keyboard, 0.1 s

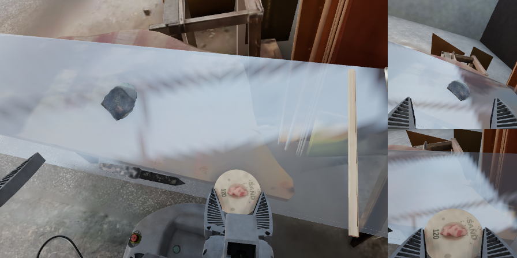R 25 508 114, 8 63 77, 99 0 -10, 85. L -364 383 156, 20 37 90, 95 -32 -8, 119. Camera 544, -10 88 47, 99 12 0

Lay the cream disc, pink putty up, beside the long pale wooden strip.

R> d9 r2 w19 x13
